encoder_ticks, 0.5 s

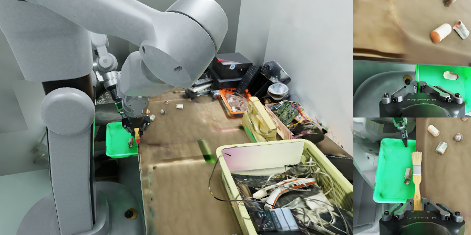R joints 2 50 -101 119 52 -29 10, 190 -19 34, 1 46 -89, 100 -3 0, 17. L joints 52 -18 63 -102 -99 -1 4, 161 196 -59, 20 -56 -81, -3 -83 56, 5. Camera 152 -798 600, 20 82 -54, 97 -23 0
2073,2613,896,3406,2638,1716,2164,17,2643,1843,2761,892,925,2035,2092,5

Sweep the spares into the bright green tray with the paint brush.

2187,2727,937,3266,2685,1741,1977,0,2643,1843,2761,892,925,2035,2092,0
